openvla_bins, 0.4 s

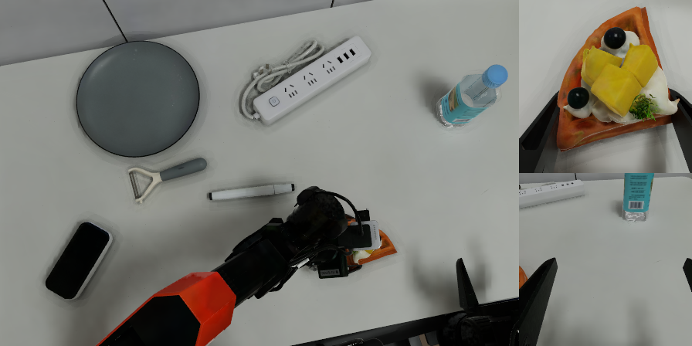R 353 134 720, -17 -94 30, 99 -15 8, 94. L 159 121 812, 73 9 68, 8 97 -22, 74. Camera 836, 0 -21 -98

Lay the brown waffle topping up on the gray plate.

128 128 128 128 128 128 255 98 104 108 129 125 110 150
